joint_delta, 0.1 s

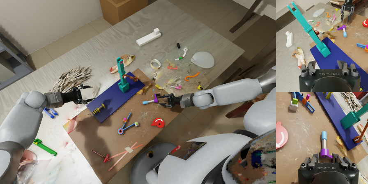R joints -33 16 -60 115 15 -13 11, 372 -198 47, 61 43 -67, 79 -32 52, 40. L joints 152 49 -76 -59 -59 -42 51, 582 147 206, 3 -79 -61, -87 27 -40, 64. Camera 138 129 960, 36 -24 -90, -55 -83 0

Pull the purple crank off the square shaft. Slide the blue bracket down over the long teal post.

R466500539495492501486501 L504484468508594506497501
